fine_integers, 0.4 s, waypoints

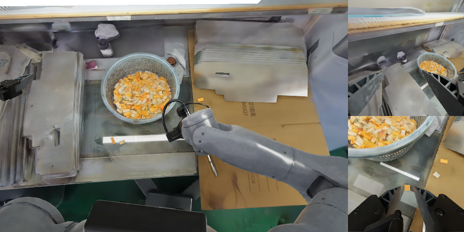R 323 -28 51, 30 18 -94, 53 -85 1, 27. L 357 407 294, 77 -30 -57, -36 -93 0, 83. Camera 95 -22 824, 33 4 -94, 11 -99 0
32324,-2804,5109,-28874,-8366,-5278,2744,35683,40659,29377,25936,-4882,13597,8260

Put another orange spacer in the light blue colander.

31913,-3131,4361,-28937,-8198,-5046,2846,35683,40659,29377,25936,-4882,13597,8260
